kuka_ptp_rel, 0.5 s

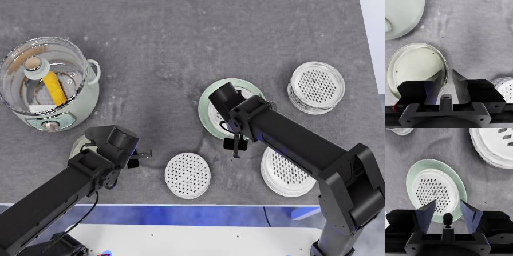R joints 36 108 73 -41 12 128, 344 -101 44, 33 -2 -94, -94 7 -33, 59. L joints -31 77 40 -31 -17 -34, 264 203 42, 46 7 -89, 12 -99 -1, 25. Camera -1 -3 884, 37 2 -93, 0 -100 -2

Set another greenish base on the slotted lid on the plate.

R: PTP_REL {A1 -1.69, A2 2.71, A3 2.67, A4 0.36, A5 -0.42, A6 -1.66}
R: GRIP(59.7)
L: GRIP(24.4)
